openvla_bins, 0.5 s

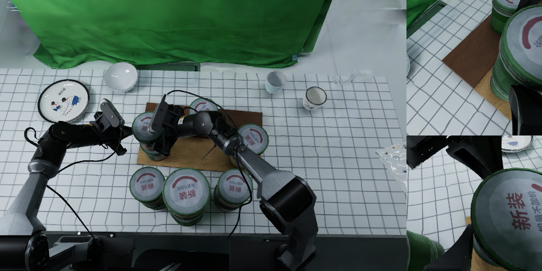R -141 -11 831, -71 10 69, 24 -90 37, 94. L -220 -12 826, 54 -9 84, 57 77 -29, 0. Camera 938, 2 -38 -93

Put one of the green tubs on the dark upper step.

135 90 118 130 128 131 138 138 89 120 131 133 137 0
